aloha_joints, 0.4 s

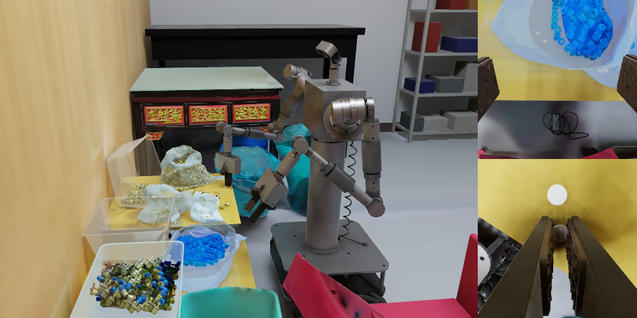R joints 116 -96 -91 -88 20 106 -15, 394 -270 12, 0 1 -100, 62 -78 0, 7. L joints 93 112 -87 -137 8 95 -13, 372 454 210, 58 3 -81, 3 -100 -1, 78. Camera 552 1775 902, -10 -93 -34, -99 10 0
[1.624, 1.950, -1.521, -2.390, 0.133, 1.651, -0.221, 1.00, 2.020, -1.676, -1.597, -1.541, 0.341, 1.850, -0.270, 0.09]

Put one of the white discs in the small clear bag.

[1.624, 1.950, -1.521, -2.390, 0.133, 1.651, -0.221, 1.00, 2.027, -1.674, -1.586, -1.571, 0.343, 1.889, -0.267, 0.00]
